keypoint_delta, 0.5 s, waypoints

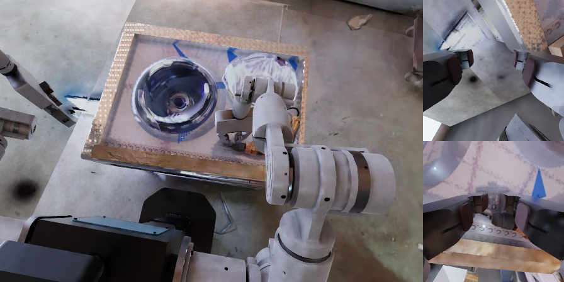R 91 993 304, 0 100 0, 100 0 7, 38. L -611 895 384, -1 100 -7, 63 -5 -77, 102. Base. Camera 1005, 0 96 28, 100 0 0

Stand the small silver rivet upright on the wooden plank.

R499502498504500498495500498 L500500500 B500500500
